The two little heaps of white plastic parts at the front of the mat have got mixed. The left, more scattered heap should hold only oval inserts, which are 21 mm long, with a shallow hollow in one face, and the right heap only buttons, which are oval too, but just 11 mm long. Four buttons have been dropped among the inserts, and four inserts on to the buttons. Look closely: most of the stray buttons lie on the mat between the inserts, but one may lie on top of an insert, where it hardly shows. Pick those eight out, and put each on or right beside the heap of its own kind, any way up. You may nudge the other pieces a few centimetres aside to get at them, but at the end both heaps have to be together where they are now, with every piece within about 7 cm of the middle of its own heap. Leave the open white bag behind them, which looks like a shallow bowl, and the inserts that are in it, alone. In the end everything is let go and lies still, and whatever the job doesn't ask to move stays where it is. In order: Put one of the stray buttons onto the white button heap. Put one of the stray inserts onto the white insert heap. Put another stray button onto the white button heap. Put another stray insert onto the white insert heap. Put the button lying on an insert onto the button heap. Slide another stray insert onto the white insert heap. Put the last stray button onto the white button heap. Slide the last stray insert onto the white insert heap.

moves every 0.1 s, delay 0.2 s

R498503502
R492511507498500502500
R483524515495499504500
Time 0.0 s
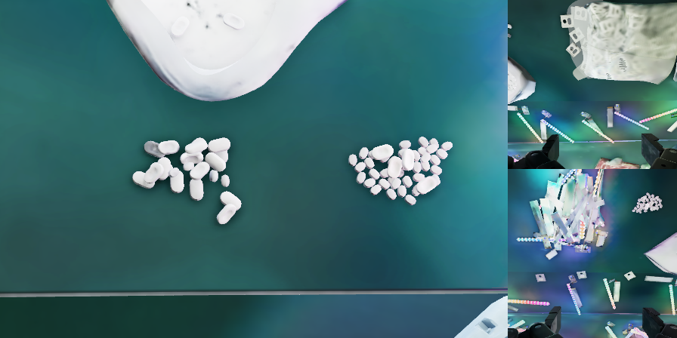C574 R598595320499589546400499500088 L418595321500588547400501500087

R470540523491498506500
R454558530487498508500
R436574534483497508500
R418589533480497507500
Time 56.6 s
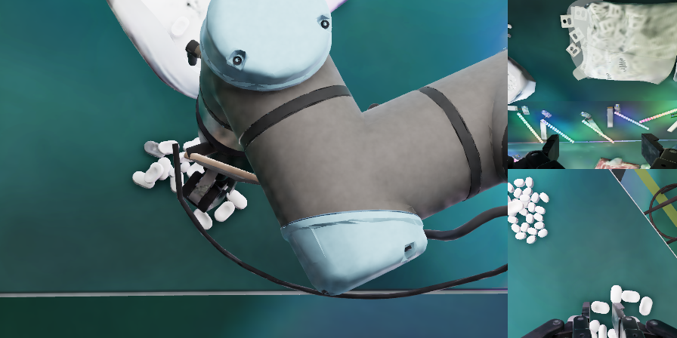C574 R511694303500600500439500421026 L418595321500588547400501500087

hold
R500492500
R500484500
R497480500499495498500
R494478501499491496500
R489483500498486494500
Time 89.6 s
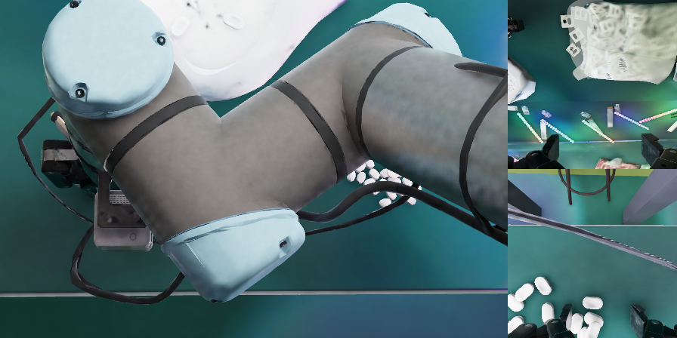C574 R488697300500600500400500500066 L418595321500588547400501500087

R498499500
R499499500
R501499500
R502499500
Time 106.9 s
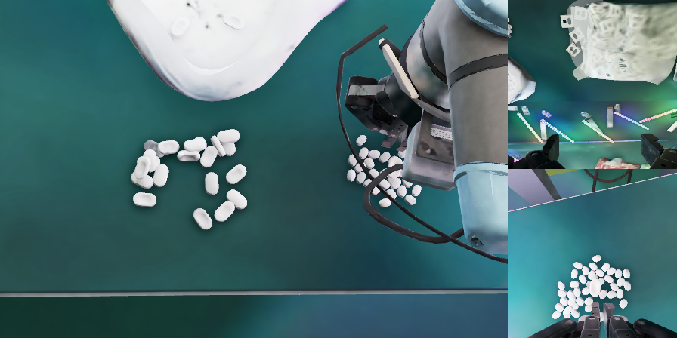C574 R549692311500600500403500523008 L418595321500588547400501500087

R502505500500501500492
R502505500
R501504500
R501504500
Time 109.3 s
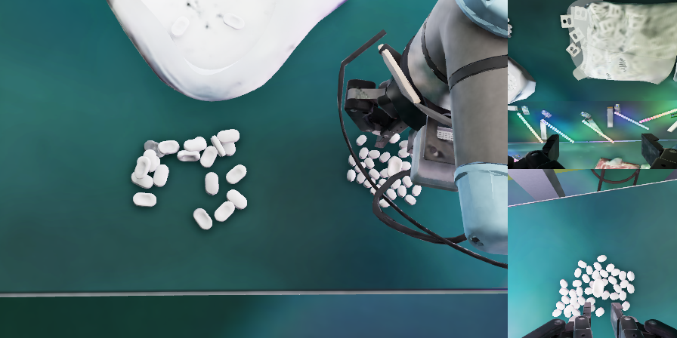C574 R550692311500600500401500513032 L418595321500588547400501500087

R499499493500467500500
R498500493500467500500
R498501493500467500500
R498501493500468500500
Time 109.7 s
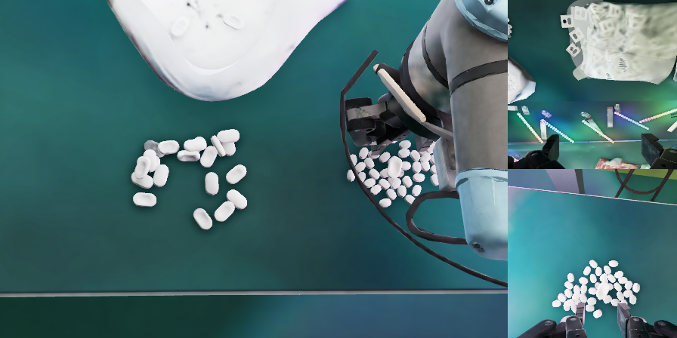C574 R549692310500600500401500486039 L418595321500588547400501500087

R499501494500475500500
R499500495500476500500
R499500495500478500500
R499500496500480500500
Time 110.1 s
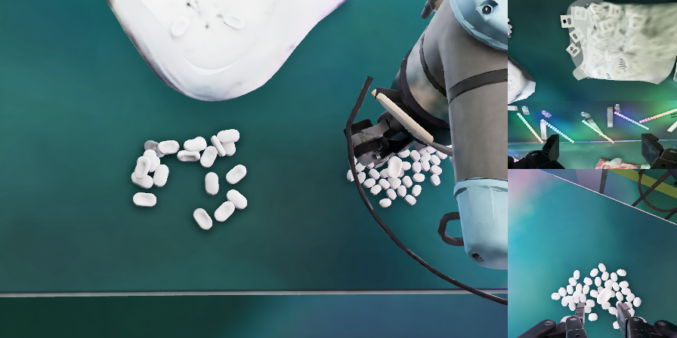C574 R549692309500600500408500461039 L418595321500588547400501500087

R499501495500479500500
R499501495500479500500
R499501495500479500500
R498501495500478500500
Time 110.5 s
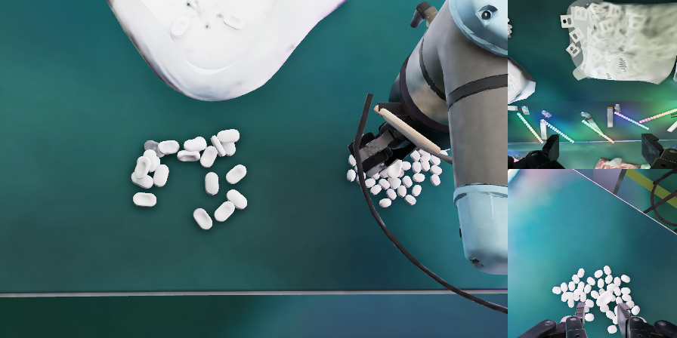C574 R549692308500600500416500446039 L418595321500588547400501500087

R498500495501478500500
R498500496501478500500
R499500496501478500500
R499501496500478500500
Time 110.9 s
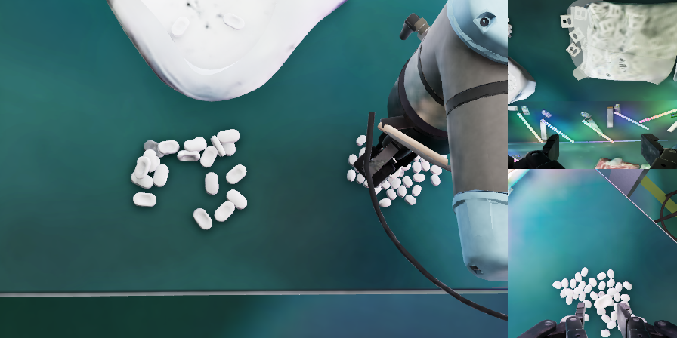C574 R549692307500600500427500432039 L418595321500588547400501500087

R499501495500478500500
R499501496500484500500
R499500497500489500500
R499500498500494500500
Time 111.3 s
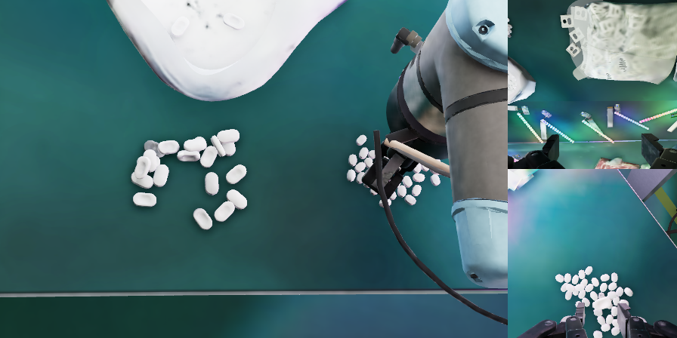C574 R548692306500600500442500418039 L418595321500588547400501500087

R499500499500497500500
hold
hold
hold
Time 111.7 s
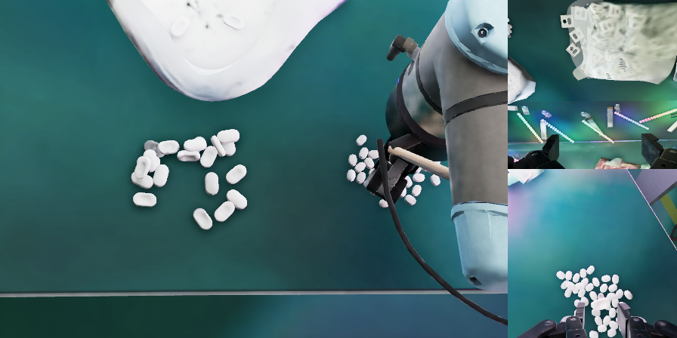C574 R548692306500600500447500415039 L418595321500588547400501500087

hold
R500501499500500500488
R500502500500500500488
R500503500500500500488
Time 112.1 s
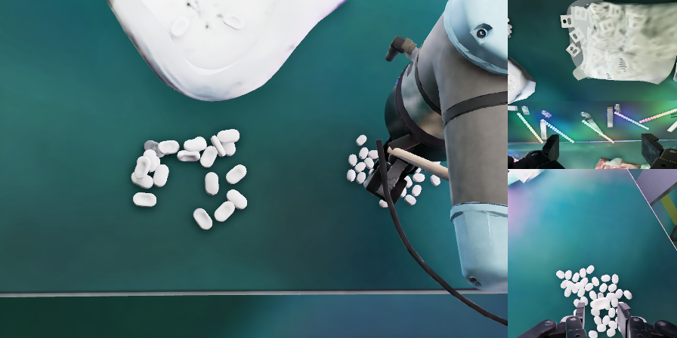C574 R548692306500600500447500415039 L418595321500588547400501500087

R500502501
R500503501
R500504501
R500504500
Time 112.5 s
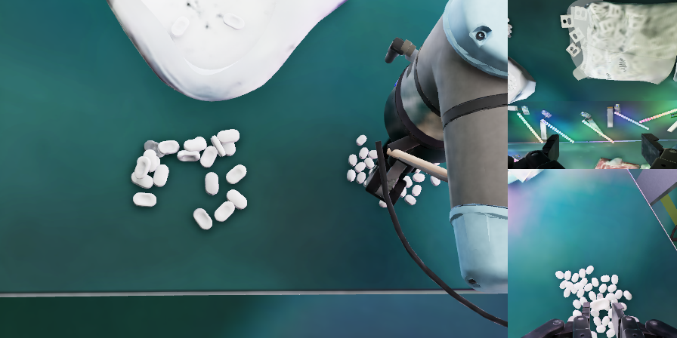C574 R548693305500600500447500415027 L418595321500588547400501500087

R500504500
R500503500
R500503500
R500502501
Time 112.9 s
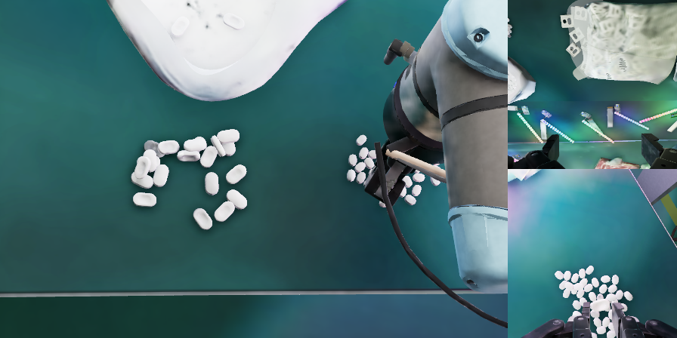C574 R548693305500600500447500415027 L418595321500588547400501500087

R500502501
hold
R500501500500500500473
R500501500500500500473
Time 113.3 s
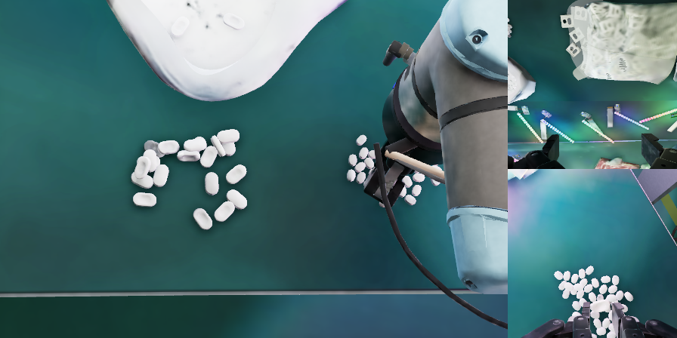C574 R548694305500600500447500415027 L418595321500588547400501500087

R500500500500500500473
hold
R500500500500500500481
R500500500500500500481
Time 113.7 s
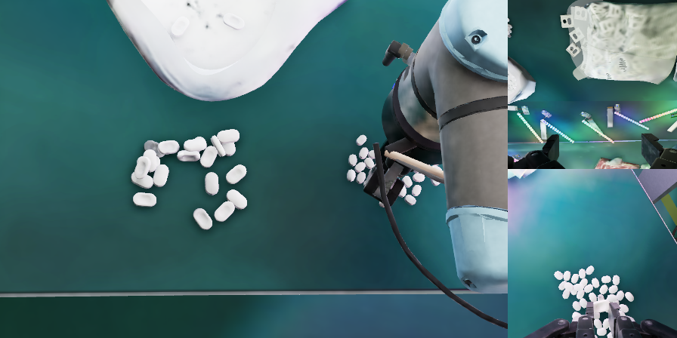C574 R548694306500600500447500415020 L418595321500588547400501500087

R500496500500500500481
R500492500
R498490499
R495488500
R489491499
R484494499
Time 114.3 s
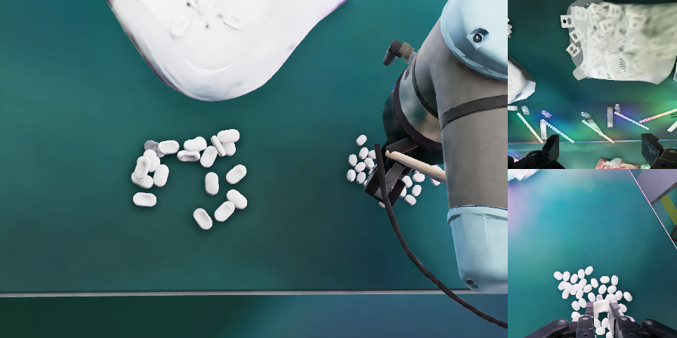C574 R548693305500600500447500415020 L418595321500588547400501500087

R480496498
R477497498
R476499497
R475499497
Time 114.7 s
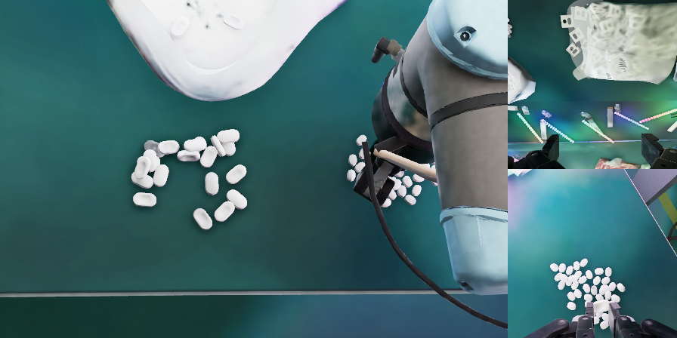C574 R544692305500600500447500415020 L418595321500588547400501500087

R475499497
R479499498
R479499498
R479499497
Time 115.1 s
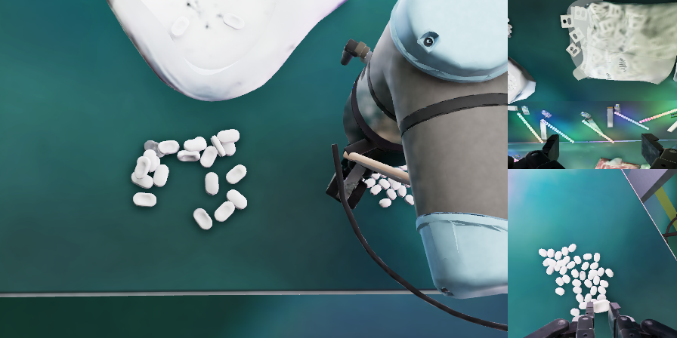C574 R539691304500600500447500415020 L418595321500588547400501500087

R478500497
R477500497
R476500497
R475499497
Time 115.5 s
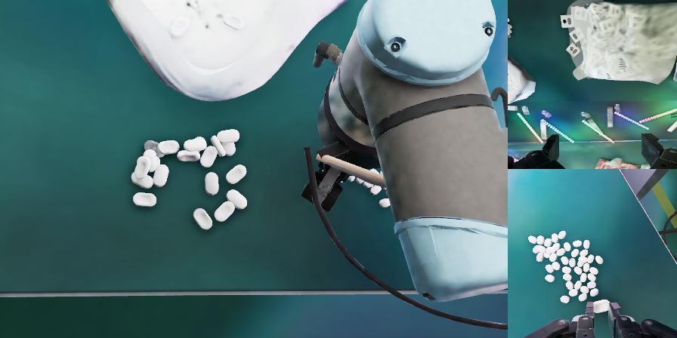C574 R534691304500600500447500415020 L418595321500588547400501500087

R475499497
R479499498
R479499498
R479499498
